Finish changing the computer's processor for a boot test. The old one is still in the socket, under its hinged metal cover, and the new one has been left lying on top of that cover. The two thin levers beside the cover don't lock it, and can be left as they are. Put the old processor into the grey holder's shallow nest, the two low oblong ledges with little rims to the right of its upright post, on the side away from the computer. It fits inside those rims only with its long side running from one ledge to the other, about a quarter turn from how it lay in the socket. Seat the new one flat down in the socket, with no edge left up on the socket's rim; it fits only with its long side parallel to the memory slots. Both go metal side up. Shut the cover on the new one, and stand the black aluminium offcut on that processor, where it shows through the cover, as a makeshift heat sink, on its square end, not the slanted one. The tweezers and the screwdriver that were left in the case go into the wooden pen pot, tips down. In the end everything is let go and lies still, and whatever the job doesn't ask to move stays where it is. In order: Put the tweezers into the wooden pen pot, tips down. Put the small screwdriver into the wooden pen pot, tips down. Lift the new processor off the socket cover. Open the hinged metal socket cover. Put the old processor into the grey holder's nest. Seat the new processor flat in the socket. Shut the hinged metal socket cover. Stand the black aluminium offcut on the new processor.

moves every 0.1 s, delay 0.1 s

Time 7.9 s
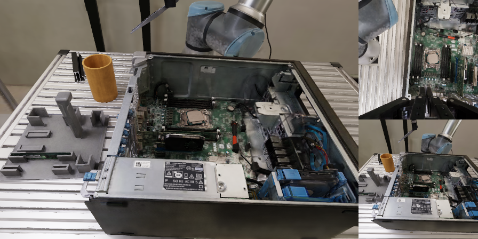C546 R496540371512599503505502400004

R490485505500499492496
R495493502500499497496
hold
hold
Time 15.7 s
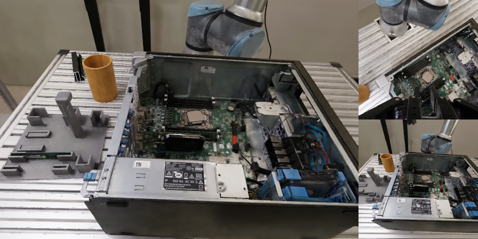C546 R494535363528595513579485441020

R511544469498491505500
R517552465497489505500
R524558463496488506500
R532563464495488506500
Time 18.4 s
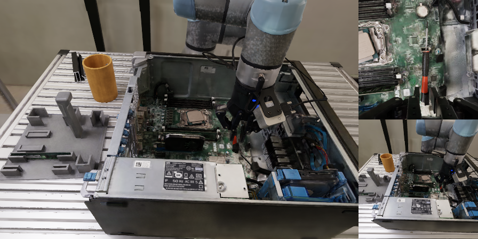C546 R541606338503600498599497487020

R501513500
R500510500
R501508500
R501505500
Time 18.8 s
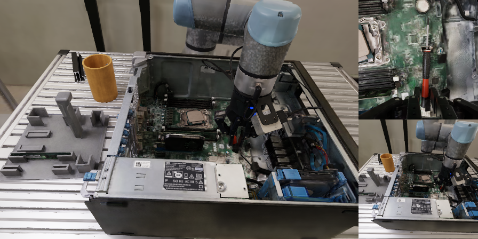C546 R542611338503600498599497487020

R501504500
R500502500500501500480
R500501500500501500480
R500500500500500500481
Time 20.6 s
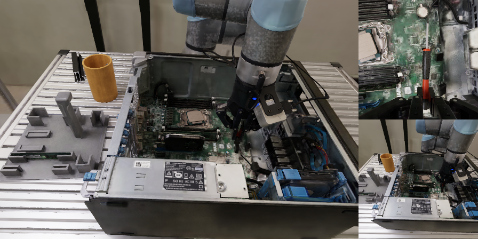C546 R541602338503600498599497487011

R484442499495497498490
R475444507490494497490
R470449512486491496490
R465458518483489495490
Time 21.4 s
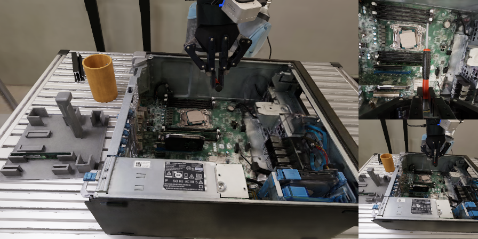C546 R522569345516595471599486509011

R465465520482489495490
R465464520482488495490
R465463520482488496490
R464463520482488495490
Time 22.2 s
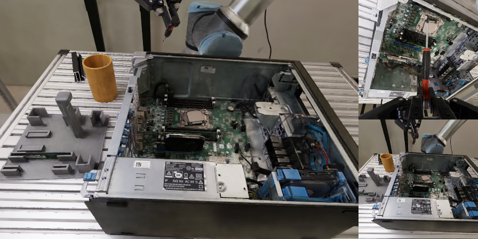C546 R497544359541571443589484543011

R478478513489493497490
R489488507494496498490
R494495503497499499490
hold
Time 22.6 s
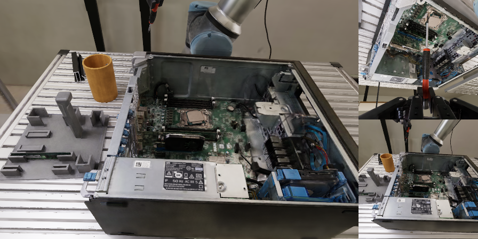C546 R490537363548562438585486551011

hold
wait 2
R495500502499499500490
R481501507498496499490
R462504514495493497490
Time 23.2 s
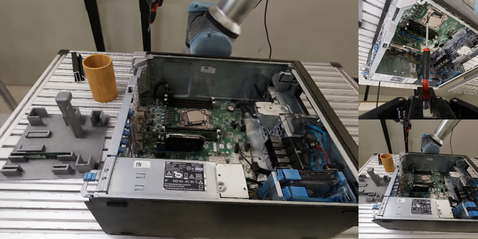C546 R489537363548562438585486552011

R444508522491490496490
R434514529487489495490
R430519535484488494490
R433524538482489494490
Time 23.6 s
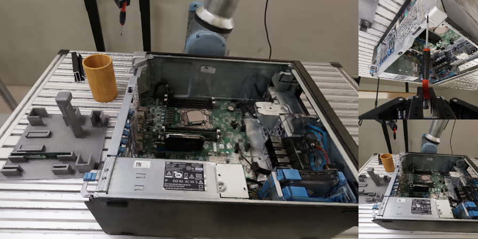C546 R470541371558552437577489563011

R440526537482491495490
R453524532484494497490
R470516522489497498490
R487508511495499499490
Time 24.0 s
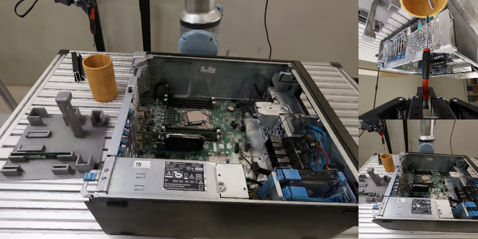C546 R451549382567536435570497571011

R497502503
hold
hold
hold
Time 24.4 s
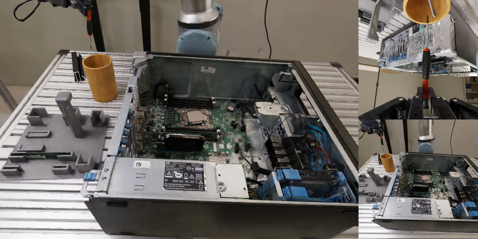C546 R447551385568532434570500572011

R500505500
R500511500
R500516500
R500516500
R499516501
R499516501
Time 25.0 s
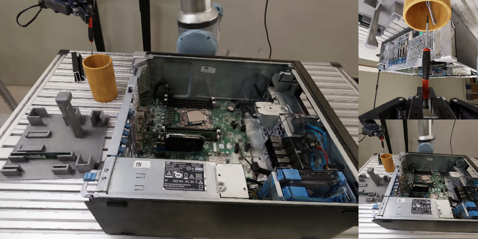C546 R447555385568532434569500572011

R499517501
R500516500
R500516500
R500516501
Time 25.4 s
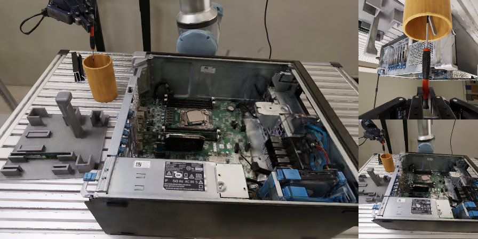C546 R447561385568532434569500572011

R500517501
R500517501
R500516500
R499516501
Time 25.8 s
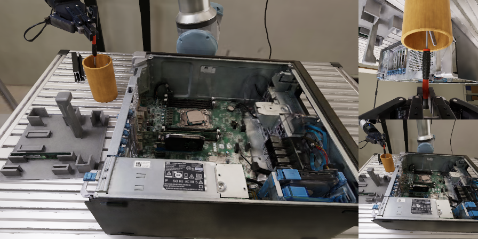C546 R447567385568532434569500572011

R499516501
R500517501
R500516500
R500516501
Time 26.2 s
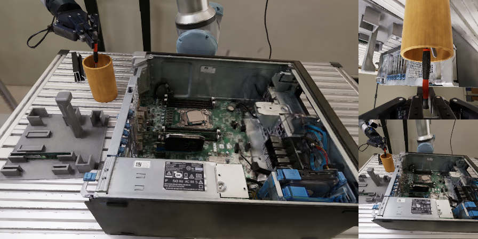C546 R447572385568532434569500572011

R499516501
R500517501
R500515500
R501514500
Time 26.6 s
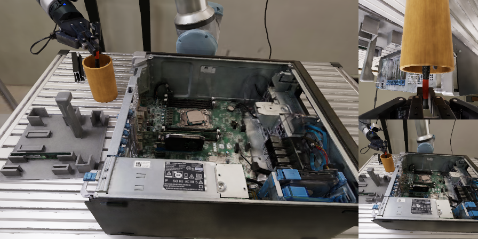C546 R446578386568532434569500572011

R500510500
R500509500
R500505500
R501504500
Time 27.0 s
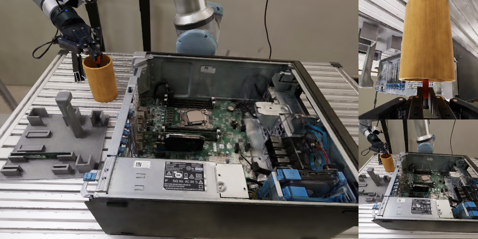C546 R446582386568532434569500572011

R501502500500500500514
R500501500500500500513
R500501500500500500513
R500500500500500499505
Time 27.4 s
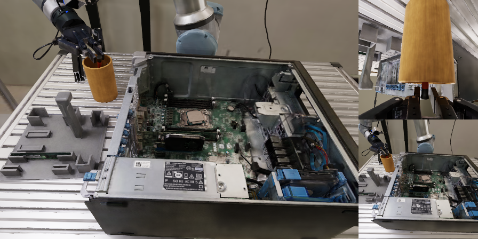C546 R446582385568532434569500572022

R499488501
R498476503
R499458503502501502500
R502450502504502503500
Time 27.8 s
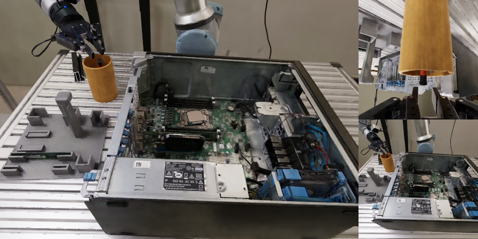C546 R446577386568532434569499572025

R514450495510504507505
R524457490515506509505
R533468486519508511509
R533473485519509510500
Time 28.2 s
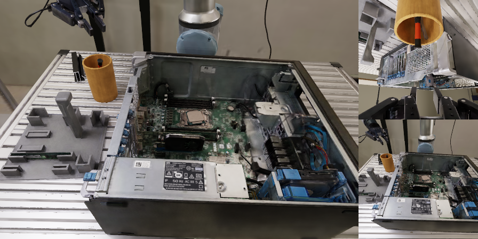C546 R452561384562546436573496568030

R534477485519508510507
R534477485519508510500
R534477485519508511507
R534477485518508511500
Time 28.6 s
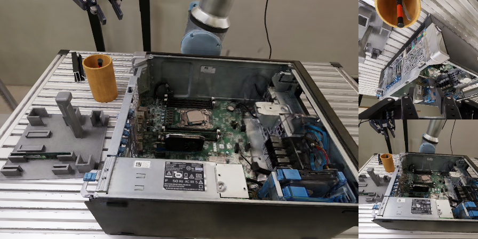C546 R462553380550565443580491560037

R534477485518508511507
R534477486518508510500
R534477486519508510507
R534476486519508510500
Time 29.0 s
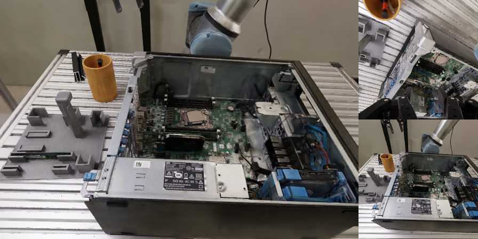C546 R474545375534583455587490549044

R532477486518508510507
R530478487517508510500
R525482489514506508505
R520484491511505507500
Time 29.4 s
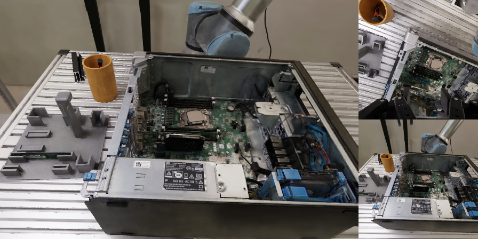C546 R486537370520594473592491537051

R511491495506502504500
R504496498502501502500
hold
hold
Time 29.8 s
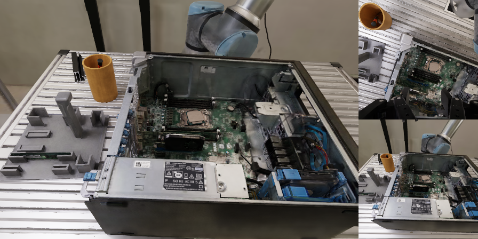C546 R491533368513597482594494533053

hold
hold
R500504498
R500517493502501500500
R501536486505501500500
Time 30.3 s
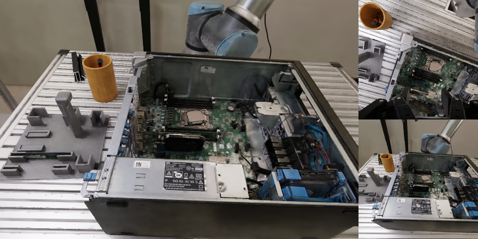C546 R491534368513597481594494533053

R504555480508502500500
R510570477509502501500
R519581477509503503500
R528587480509503504500
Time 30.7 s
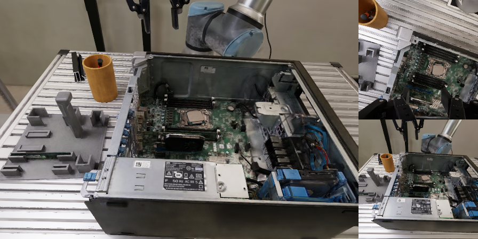C546 R492550362512599489595492530053

R536588485508504505500
R540583493508504505500
R541575500506503506500
R537562506505502505500
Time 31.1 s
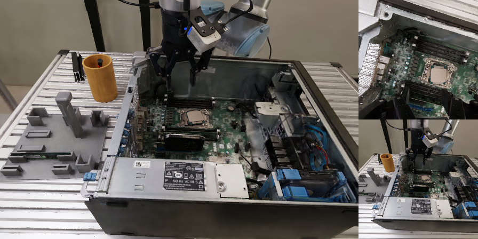C546 R506584356505600500597496525053

R530547508503502505500
R520529507502502503500
R509513503
R502503501
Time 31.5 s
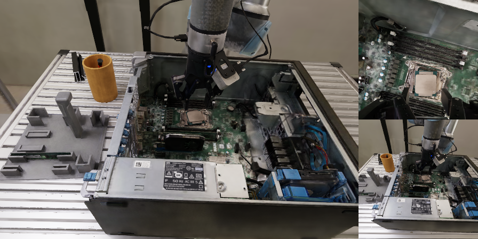C546 R516600359499600503597500523053

hold
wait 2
R500506501
R500512502
R500517503
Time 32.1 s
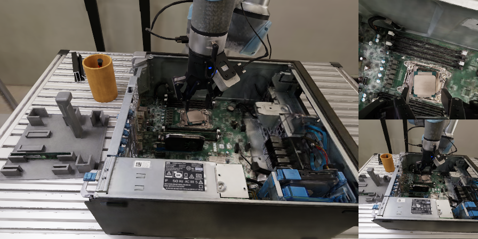C546 R516601359499600503597500523053

R500516503
R500515502
R500513501
R500511500
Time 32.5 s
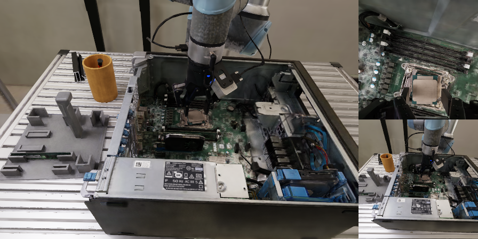C546 R516606360499600503597500523053

R500508500
R500506500
R501504500
R501502501500499500460
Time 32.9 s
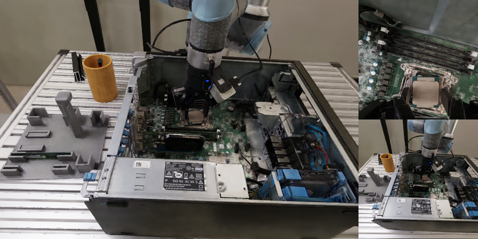C546 R516610360499600503597500523053

R501501501500499500460
R500501501500500500460
R500500500500500500460
R500500500500500500460
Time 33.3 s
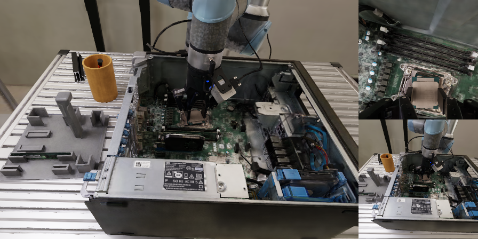C546 R516610360499600503597500523042

R500500500500500500460
hold
hold
hold
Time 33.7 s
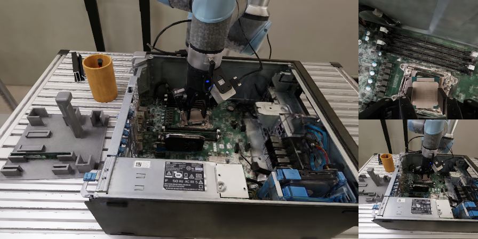C546 R516610360499600503597500523042

hold
R503490496500498500490
R507480492500496500490
R509481491500489500490
R509490495500484500490
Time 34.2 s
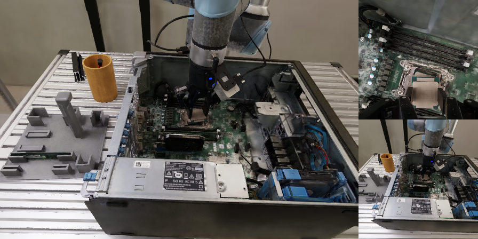C546 R518606359499600503597500526042

R509498499500479500490
R510499500500478500490
R510499500500477500490
R510500500500477500490
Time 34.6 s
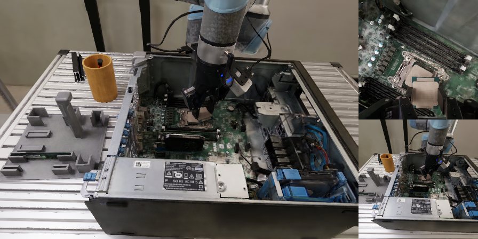C546 R521605358499600503587500549042

R509500500500477500490
R509500500500477500490
R510500500500477500490
R510500500500477500490
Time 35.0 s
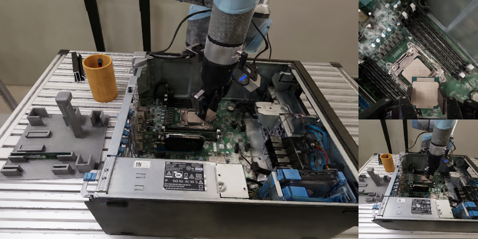C546 R524605358498600503570499572042

R510501500499477500490
R509500501499477500490
R510500501499477500490
R510500500500477500490
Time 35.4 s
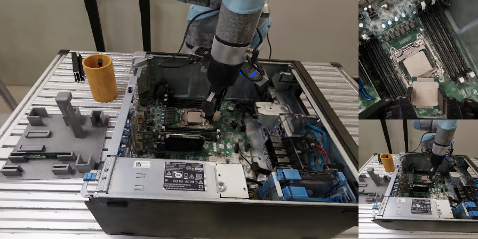C546 R528605358497600502546500589042

R511501500500477500490
R510501500500477500490
R510500500500478500490
R509500500500479500490
